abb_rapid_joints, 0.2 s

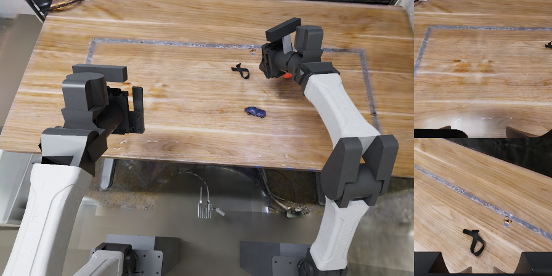R joints 7 128 109 -18 -21 -16, 587 -130 124, 69 44 -57, 54 -84 1, 28. L joints -1 73 71 -41 -1 0, 336 245 228, 73 0 -69, -1 -100 0, 74. Camera 71 43 797, 36 0 -93, 5 -100 2
T_ROB_R: MoveAbsJ [7.2,128.4,108.6,-17.7,-20.7,-16.2], vmax, fine, tool0;
T_ROB_R: g_MoveTo 28.1;
T_ROB_L: MoveAbsJ [-1.0,72.9,71.0,-41.4,-0.9,-0.5], vmax, fine, tool0;
T_ROB_L: g_MoveTo 74.0;

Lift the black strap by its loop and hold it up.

T_ROB_R: MoveAbsJ [8.4,136.9,116.3,-20.6,-22.8,-18.3], vmax, fine, tool0;
T_ROB_R: g_MoveTo 28.0;
